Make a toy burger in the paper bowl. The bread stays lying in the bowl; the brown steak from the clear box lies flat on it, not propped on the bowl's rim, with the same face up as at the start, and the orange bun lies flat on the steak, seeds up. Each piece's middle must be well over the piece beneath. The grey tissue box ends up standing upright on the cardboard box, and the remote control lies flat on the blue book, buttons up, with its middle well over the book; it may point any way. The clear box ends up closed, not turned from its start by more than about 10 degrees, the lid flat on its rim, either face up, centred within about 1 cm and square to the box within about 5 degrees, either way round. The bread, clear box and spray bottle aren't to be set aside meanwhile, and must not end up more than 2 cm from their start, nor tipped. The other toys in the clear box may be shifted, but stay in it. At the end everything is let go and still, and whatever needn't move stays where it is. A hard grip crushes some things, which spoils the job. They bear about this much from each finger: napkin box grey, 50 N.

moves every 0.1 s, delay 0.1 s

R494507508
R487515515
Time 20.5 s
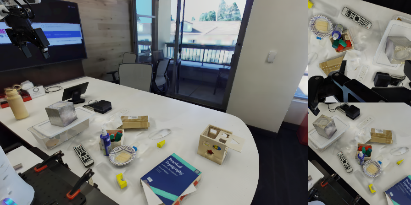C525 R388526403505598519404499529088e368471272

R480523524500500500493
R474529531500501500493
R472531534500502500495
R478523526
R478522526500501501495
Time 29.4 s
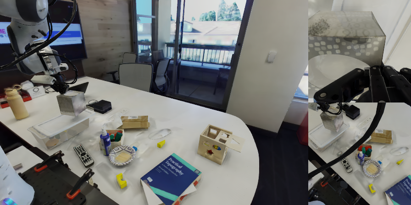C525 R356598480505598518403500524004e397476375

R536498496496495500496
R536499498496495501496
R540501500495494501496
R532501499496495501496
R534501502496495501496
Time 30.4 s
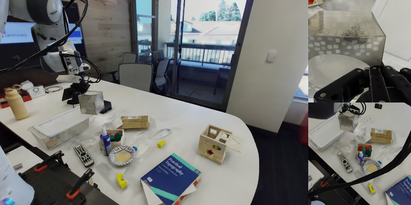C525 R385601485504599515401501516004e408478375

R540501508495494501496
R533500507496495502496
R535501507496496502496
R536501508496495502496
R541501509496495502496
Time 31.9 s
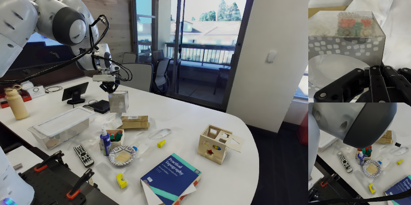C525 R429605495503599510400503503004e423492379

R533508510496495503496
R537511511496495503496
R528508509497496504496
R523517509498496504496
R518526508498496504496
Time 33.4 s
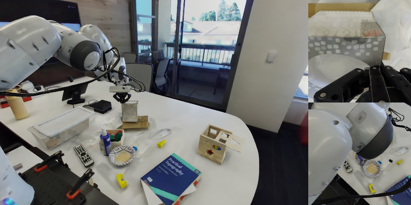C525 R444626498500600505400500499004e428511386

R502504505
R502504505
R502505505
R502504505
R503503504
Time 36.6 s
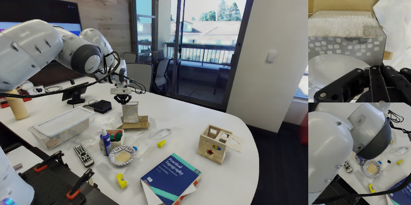C525 R444629499500600506400500497005e428514387

R500500499499500500530
R503498499500500499521
R504497499500500499512
R505496500
R505496500
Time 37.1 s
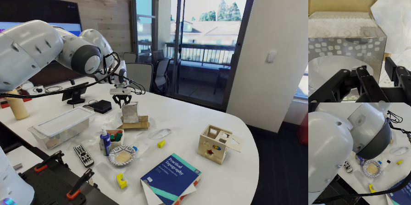C525 R443630499499600506400499497035e428515387

R504496500
R504496500
R503497500
R502497500
R501498499
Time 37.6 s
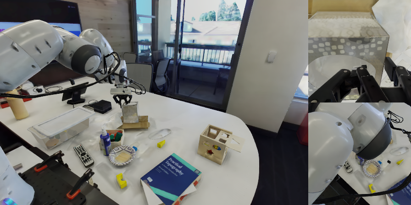C525 R444629499499600506400499497035e428514387

hold
R500487498
R500475497
R489463489499502500500
R476456481498505501500
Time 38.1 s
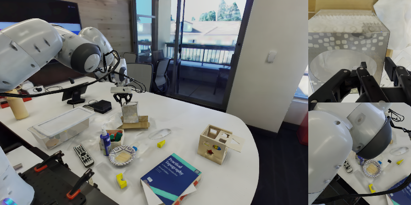C525 R445624500501600507400501497035e427511386

R461468473497508502500
R451482467497510502500
R447495463497511502500
R456502469498510502500
R457504472500511502505
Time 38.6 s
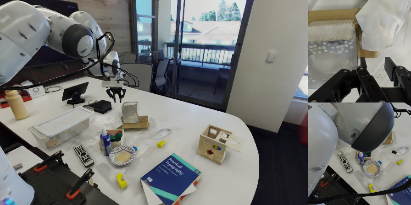C525 R432617493502600504400501505035e424499383

R458503474501511502505
R455503473501512502500
R462501477501510501500
R461500477501511501500
R460500476501512501500
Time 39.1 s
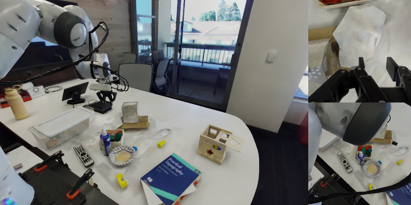C525 R418619485501600502401501515040e420493381

R456501475501513501500
R463500478501511501500
R462500478501511501505
R460500478501511501505
R456501476501512501500
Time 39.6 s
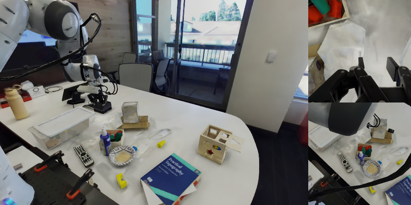C525 R406620479501600501403501525043e415488380

R463500480501510501500
R461500479501511501500
R461499478501512501500
R457500476501513501500
R463500480501510502500
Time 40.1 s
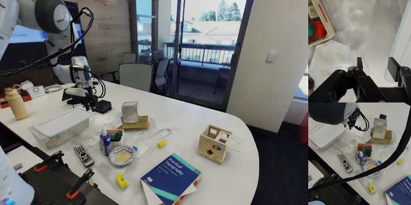C525 R393622472501600500406501535045e409484380

R461501480501510502500
R461502479501511502500
R457504478501512501500
R463503481501510501500
R466510483501509501505
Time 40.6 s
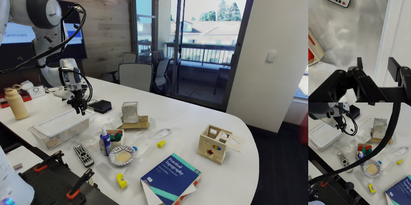C525 R377624464501600499411502545045e402481379

R471515486501509501505
R475519488502509502500
R481515492502507502500
R486518497502505502500
R491520500501504502500
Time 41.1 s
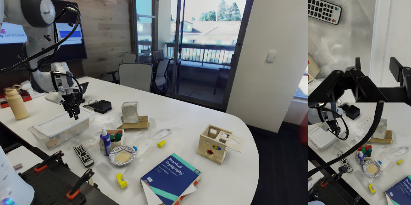C525 R371628459502600499414502551050e397481380

R493522502501503502500
R492522503502502502500
R491521505502502502500
R491519506502502502500
R491518507502502502500
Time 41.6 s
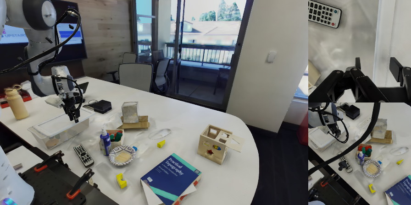C525 R371633457501600498415502552050e397484382

R491517508502502502500
R491516509
R491514509
R491511509
R491509509
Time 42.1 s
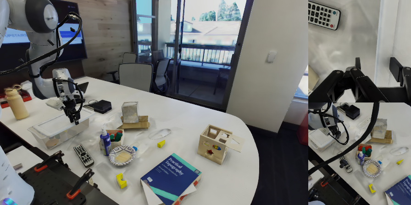C525 R371636457501600498415502552050e397485384

R492508509
R492507508
R492508508
R493507507
R495506505
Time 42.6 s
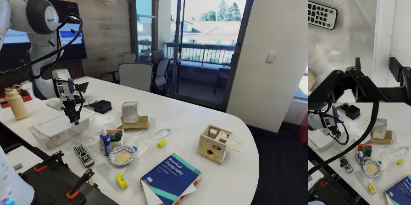C525 R370637459500600499415500553050e397486385

R497503503
hold
hold
hold
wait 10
R500501499500499500460
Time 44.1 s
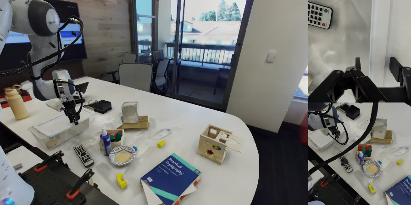C525 R369638460500600500416500554050e396488385

R500501499500499500460
R501501498499500500460
R505502496498500499462
R506503494498500499471
R506503494498500499479
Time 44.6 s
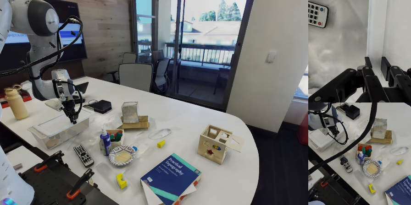C525 R367637461499600502415498553021e396487385

R506503494498500499479
R506503494498500499479
R506503494
R506503494
R506503494
R506503494
R506492494
R506482494
R508470498
R509458502
R513458516
R516462528
R517471534497500499490
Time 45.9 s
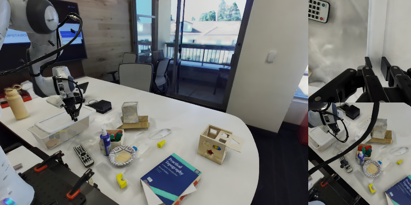C525 R370631465500600502416499554021e397486384

R516479539
R514486542497500501490
R512491543497500502490
R510500539497500502490
R509505533497500502490
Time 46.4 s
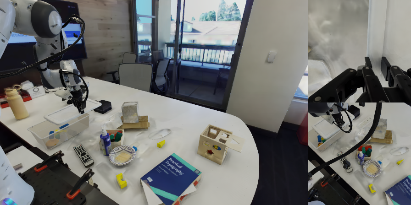C525 R377627480502600502416500555021e398490387

R506507526497500502490
R503509517497499502490
R500507510497499502490
R499505505497499502490
R498500503498499501490
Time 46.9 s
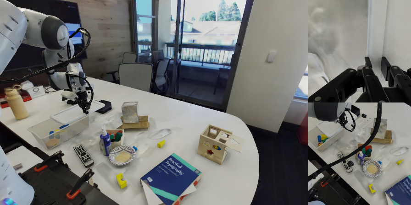C525 R379634485501600502417500556021e399498391

R498498502
R498497503
R499497503
R499499503
R500497503
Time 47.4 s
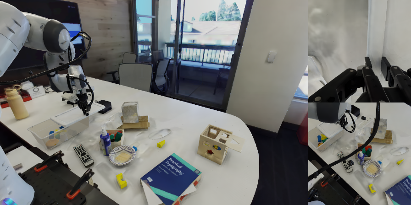C525 R378637485501600501417500556021e399500392

R500496503
R500496503
R500496502
R500496502
R500496502
R499496501
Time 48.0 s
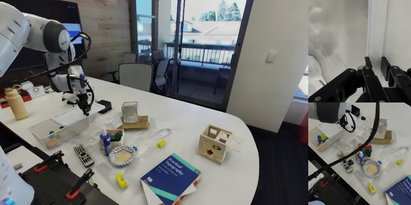C525 R379637486501600501417500555021e399501393

R499496500
R499496499
R499496499
R500496498
R500497498
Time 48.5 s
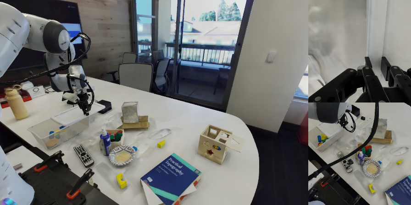C525 R378637486500600501416500555021e398501393

R500497498
R500497498
R500497499
R500497499
R500497499
R500497499
R499498498
R499498498
